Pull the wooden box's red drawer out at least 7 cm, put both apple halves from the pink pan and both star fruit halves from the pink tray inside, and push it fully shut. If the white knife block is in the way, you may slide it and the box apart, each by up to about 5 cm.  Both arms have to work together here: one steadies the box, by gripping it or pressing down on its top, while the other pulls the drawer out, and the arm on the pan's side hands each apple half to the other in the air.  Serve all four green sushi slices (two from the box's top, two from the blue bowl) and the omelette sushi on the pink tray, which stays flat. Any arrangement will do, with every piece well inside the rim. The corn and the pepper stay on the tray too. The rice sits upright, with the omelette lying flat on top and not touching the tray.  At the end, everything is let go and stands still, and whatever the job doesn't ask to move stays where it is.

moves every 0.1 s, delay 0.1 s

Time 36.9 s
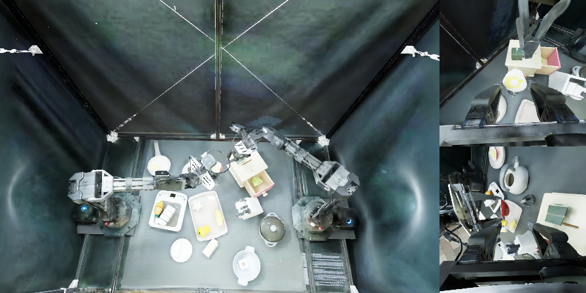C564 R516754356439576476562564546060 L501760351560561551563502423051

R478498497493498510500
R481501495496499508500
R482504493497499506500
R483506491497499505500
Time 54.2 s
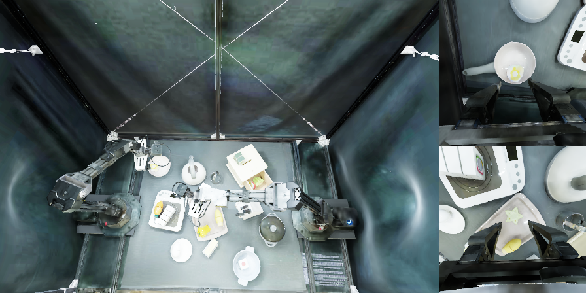C564 R480793316482598506539501592060 L417790369523597502510499401062

R501520501 L504524494
R502524501500501497500 L503520495
R502524502500501497500 L502518494
R503524501500501497500 L502517494
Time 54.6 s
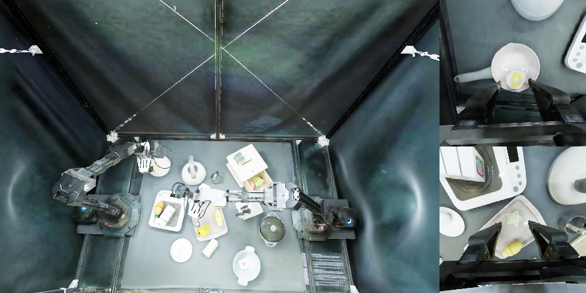C564 R478796316480598506539502592060 L420798369523597502510499401062

R503521501 L501514494
R503521500500501497500 L501512494
R503523501500501497500 L500511493
R503522501500501497500 L499510494
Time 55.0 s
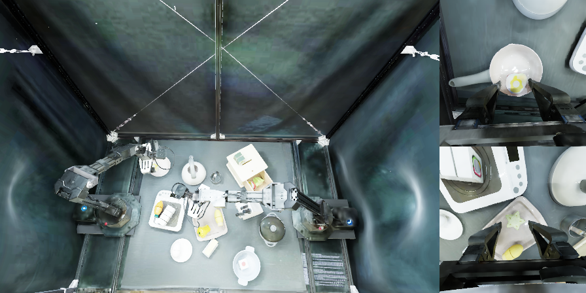C564 R477798317480598506540502592060 L420801369523597502510499401062

R503521501500501497500 L500508495
R503519501500501497500 L501505497
R503517501500500497500 L501504497
R503514501 L501502498
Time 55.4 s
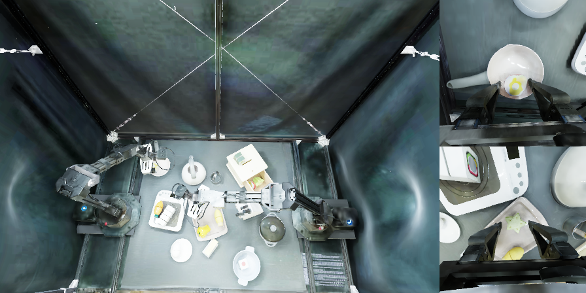C564 R477801317481598506540502592060 L421803369523597501510499400062

R503513501 L500502498
R503512501 L500502498
R503512501 L500501498
R502509501
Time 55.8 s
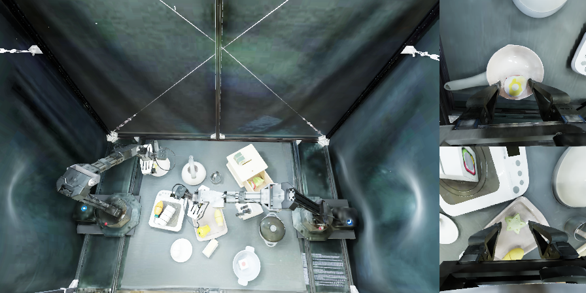C564 R478802317482598506540502592060 L421803369523597500510498400062

R502506501
R501502501
hold
hold
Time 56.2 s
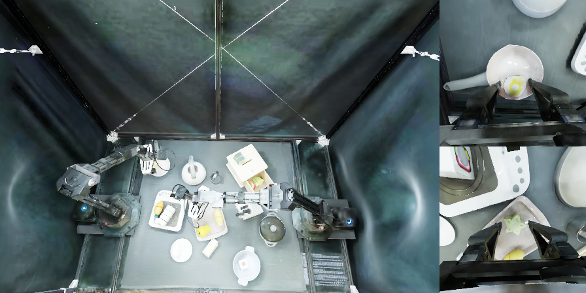C564 R478804317483598506540501592060 L421803369523597500509498400062

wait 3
R500501500500500500460 L499500499500500500460
R500501501500500500460 L500500500500500500460
R500501500500500500460 L500501500500500500460
R500501500500500500460 L500500500501500500460
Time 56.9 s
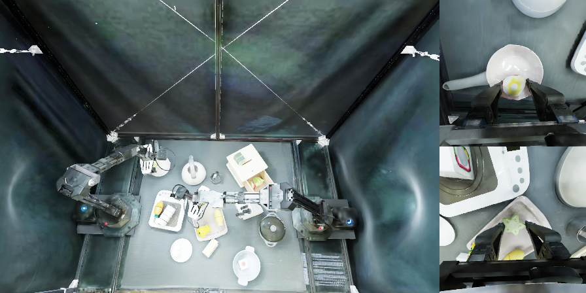C564 R478804317483598506540501592044 L421803368523597500509498400051

R500500500500500500460 L500500500500500500460
R500501500500500500460
R501495500 L498495499
R501489499 L498490499
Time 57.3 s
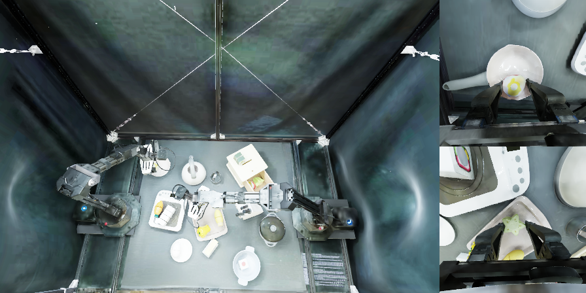C564 R478804317483598506540501592044 L421803368523597500509498400051

R505476500500502499490 L500476500501499499490
R507463501500503499490 L502464503503497497490
R515449505500506500490 L513455502505495494490
R521442508501508501490 L523451501507493491490
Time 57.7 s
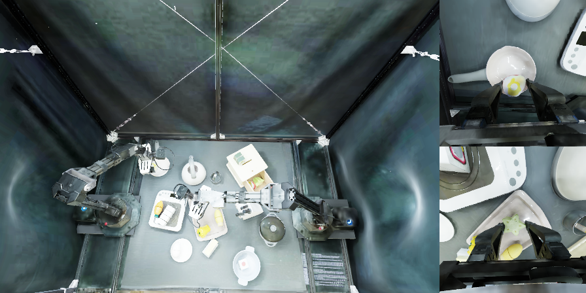C564 R481800317487599506542499591044 L421797367524597500512497401051

R530451512501509500490 L532459498506493490490
R535464515501509499490 L538467497506494490490
R538472516501509499490 L539472496506494490490
R526479511501506500490 L528478500506496493490
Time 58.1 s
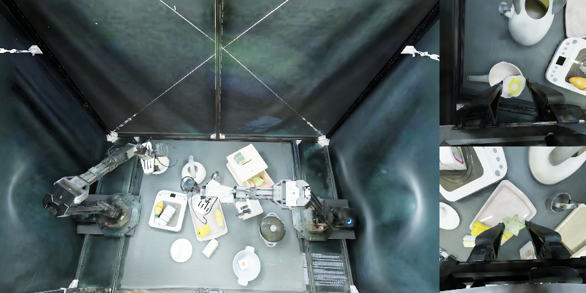C564 R491787320490599508551498586044 L431786364532595507521500402051

R526481511501506499490 L529479500505496493490
R531481511500506498490 L532478500505494492460
R537479514500508498490 L539475498506494491474
R527482512501507500490 L531478499506496492491
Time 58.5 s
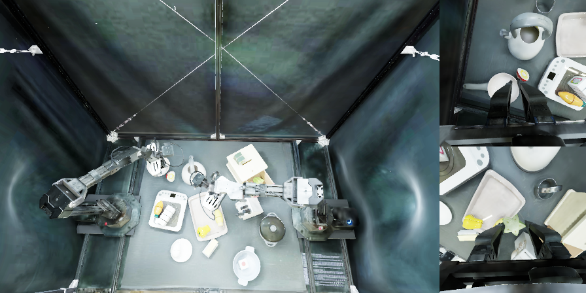C564 R500783322492599509555497583044 L439782362537592512527501404009

R500500500500500500490 L500500500500500500500
R500500500500500500490 L500500500500500500500
hold
R501496501 L503499500
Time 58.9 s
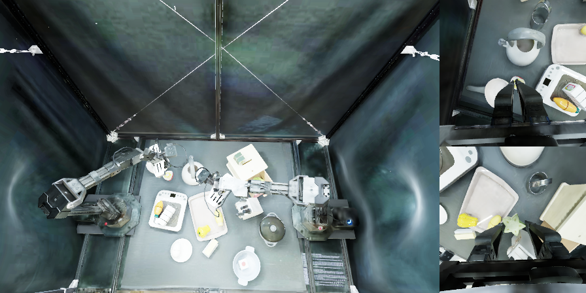C564 R505781325494599510559496580044 L444779361540591514530502405000

R501496500 L502499501
R501496500 L501499502
R501496500 L501499502
R501496500 L501499501
R501496500
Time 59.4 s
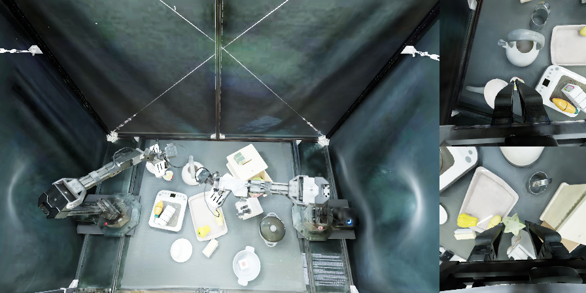C564 R505781325494599510559496580044 L445779361540591514530502405000

R500497500
hold
hold
hold
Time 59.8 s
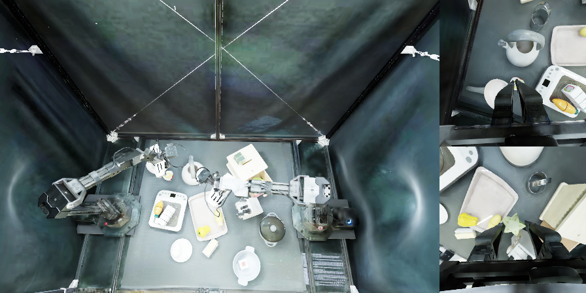C564 R506780325494599510559496580044 L445779361540590514530502405000

R505497502499501501490 L500500500499498501540
R510495504498502502490 L498502500499496502540
R522493508497505503490 L497504498497492503540
R531491512495507503490 L496505496496489505530
R523493509496505502490 L497504498497493504517
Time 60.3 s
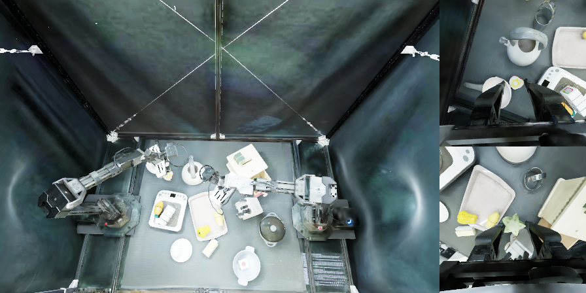C564 R510777326491599508562499578044 L444780360537592515538500407048

R525495510496505502490 L497504498497493504506
R530495510495506502490 L496504499497490505500
R535494512495507503490 L497504498497489506500
R538498514494508503490 L497504498496489506500
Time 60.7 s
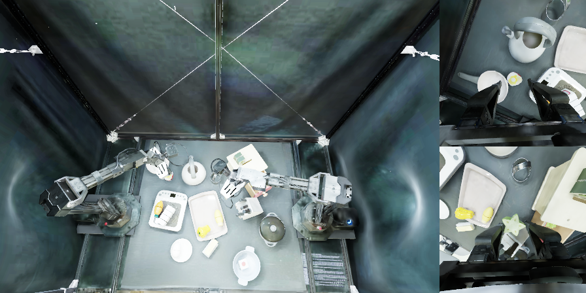C564 R520774330488599504568506573044 L442783358529595515549498413059

R538501513494508504490 L497503498496488506500
R537504512494507503490 L496503499497488505500
R537508511493507503490 L497503499497488505500
R538513512493508503490 L496504499496488506500
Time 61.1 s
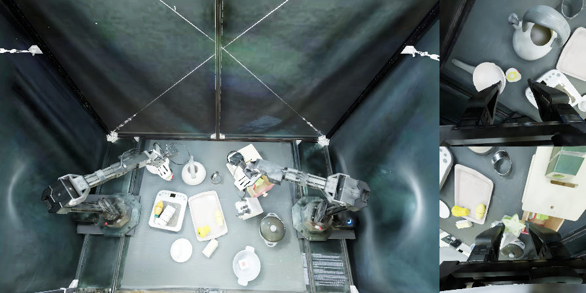C564 R534772335483599499574514566044 L440785357520597513562498422059

R536515511493508503490 L496503499496488506500
R533520509493509503490 L496503499496488506500
R530524507492509504490 L497503499497489505500
R520521504494506502490 L498502500498492504500
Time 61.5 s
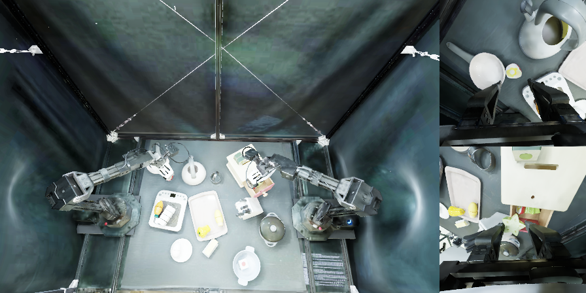C564 R546776339477597494579522557044 L438787355510599510574499433059

R514522499495505501490 L500500501499495502500
R509523495496503501490 L500499502499496502500
R507523495496503501490 L500499501499497502500
R506518497496502500490 L501498502
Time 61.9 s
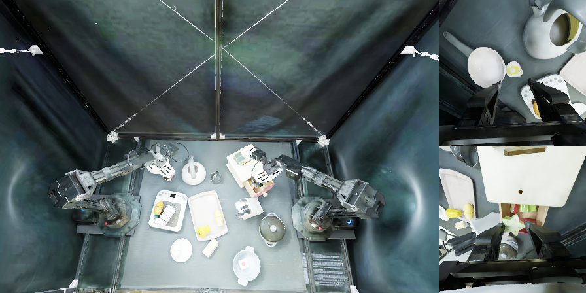C564 R551781339473596492582527551044 L437788355506599508579500439059

R503517497497501499490 L501497502
R501517496 L501497503
R500518496 L501497503
R500517495497500499490 L502497504
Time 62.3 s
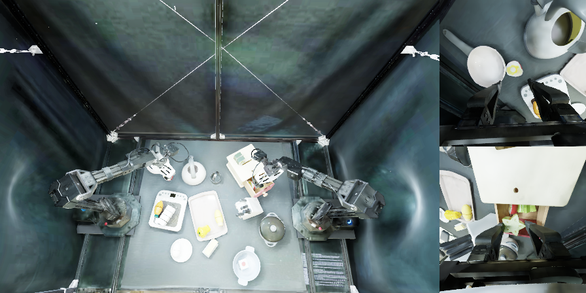C564 R552784339472596492582528549044 L437788354505600508579501439059

R500516495497500498490 L501498503
R499515495497500498490
R497515496498499498490
R497514496498499498490
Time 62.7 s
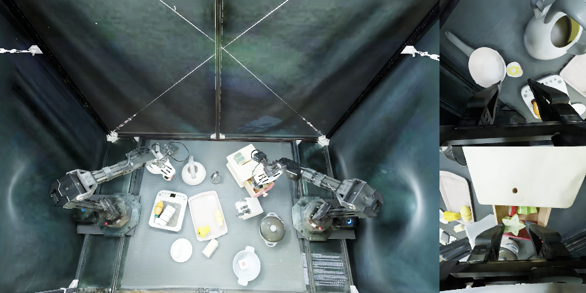C564 R552787339471595492583529548044 L437788355505600508579501439059

R499512496498499498490
R500511496497499498490
R501510496497500498490
R501509496497499498490
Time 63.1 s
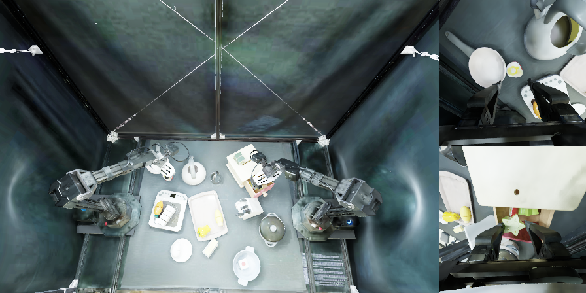C564 R551788339471595492583529548044 L437788355505600508579501439059

R501509497498499498490
R501507498
R501504498
R500502499
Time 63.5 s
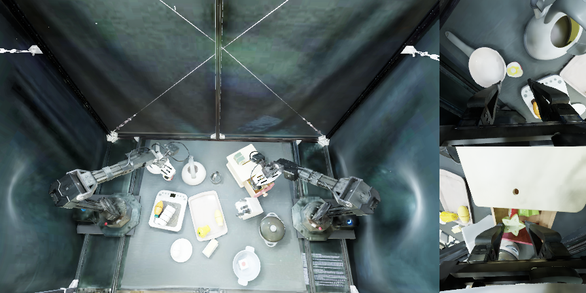C564 R551790338473596490583529548044 L437788355505600508579501439059

hold
hold
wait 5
R501500501501500498490 L500500500500502499500
R502500501502500495490 L500500500501504500500
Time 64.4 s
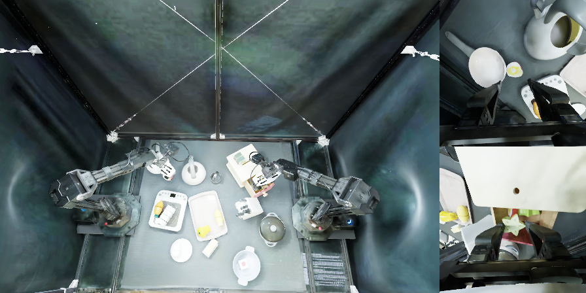C564 R551790338473596490583529548044 L437788355505600508579501439059

R504500502505500491490 L499501500500510499500
R502498504508500488490 L498501499500515499500
R501498506509499487490 L498502500500518499500
R502499507510498487490 L497502500500520500500
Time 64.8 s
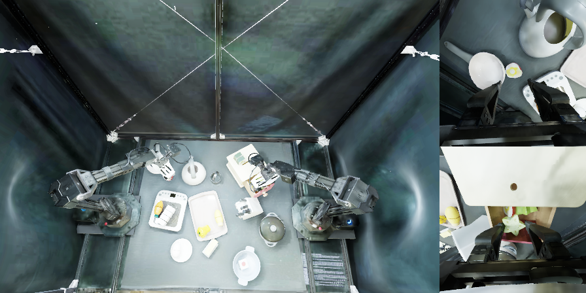C564 R553792337485599495586516549044 L438788356508599508570500428059

R502500507508499490490 L497503500500521500500
R501501506506499494490 L496505499500521500500
R501500504503500497490 L497505500499522499500
R501499503 L496506500499522500500
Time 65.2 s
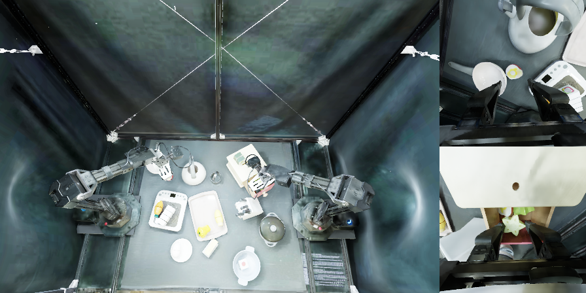C564 R555793338497600501586502551044 L439788356511599506547500412059

R499498503 L496506500499521500500
R497498505 L497506499499521500500
R497498504 L497505499499521500500
R498498504 L497505499499522500500
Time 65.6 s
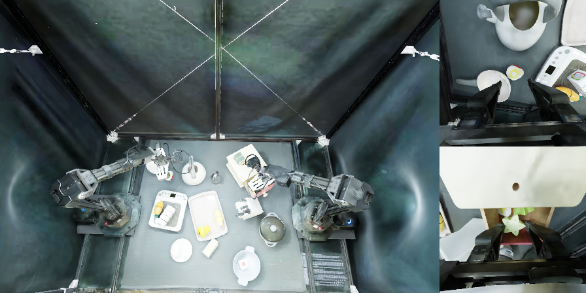C564 R555793338497600502586501551044 L439788357513599502520500402059

R498498504 L497505499498522500500
R498498504 L497504500499521499500
R498498504 L498504500499521499500
R499498503 L499503500499521499500
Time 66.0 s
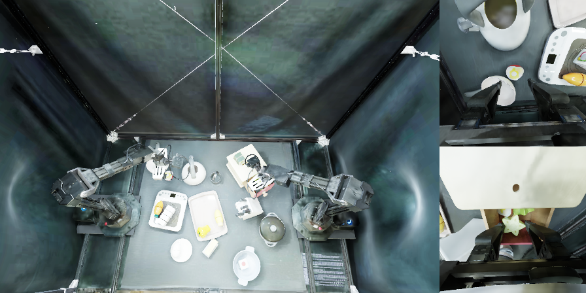C564 R554793338498600502586501551044 L438790357513599498494499400059

R498498503 L499503501499522499500
R498498502 L499502501499522499500
L499502501499521499500
L500502501499521499500
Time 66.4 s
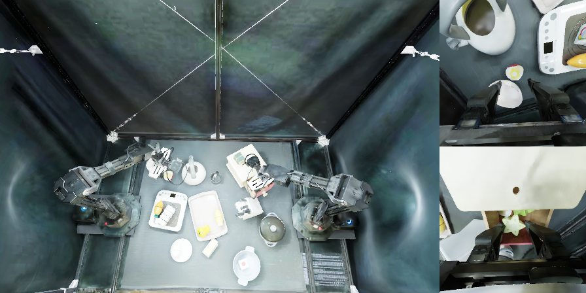C564 R554793339498600502586501551044 L438791357513599493462498407059

L499504501499520500500
L499504500499520500500
L499509498499516499500
L498513497499512499500
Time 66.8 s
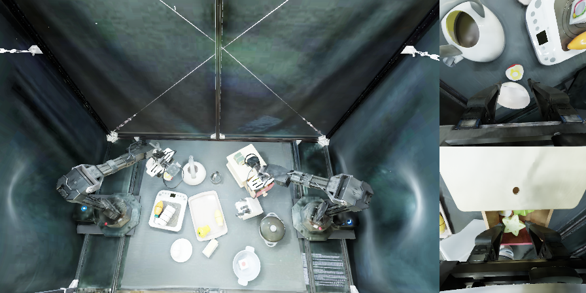C564 R554793339498600502586501551044 L438792358511599490442498419059

L498518496499507500500
L498521494499503500500
L498520493
L498518492
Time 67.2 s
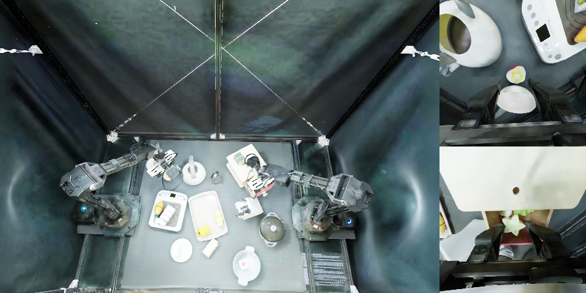C564 R554793339498600502586501551044 L439797358512599489433500425059

L498516492
L498514492
L498513491497501501500
L498511491498501501500
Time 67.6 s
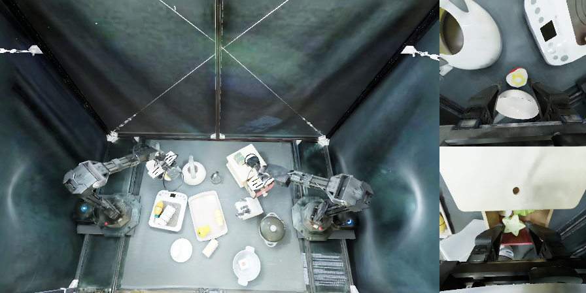C564 R554793339498600502586501551044 L439801358512599489434500425059

L499510493
L500510494
L500509494
L499506493
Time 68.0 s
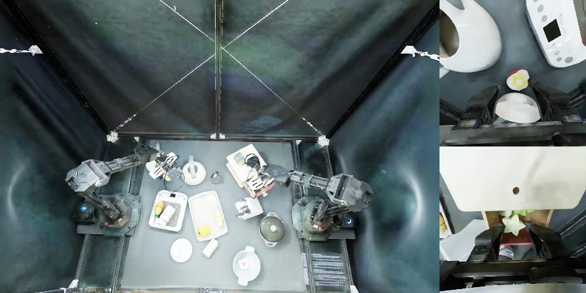C564 R554793339498600502586501551044 L440803358512599489433500425059

L499504493
L498503493
L498503493
L498503493
L498503494
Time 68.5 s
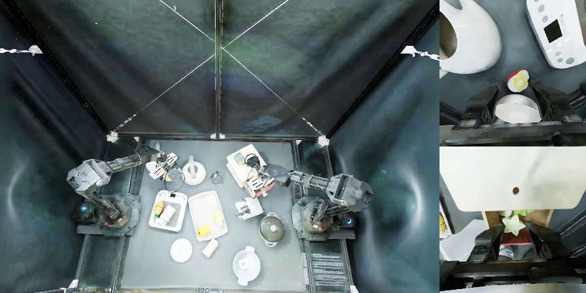C564 R554793339498600502586501551044 L440804358512599489433500425059

L498502496
L499501498
hold
hold
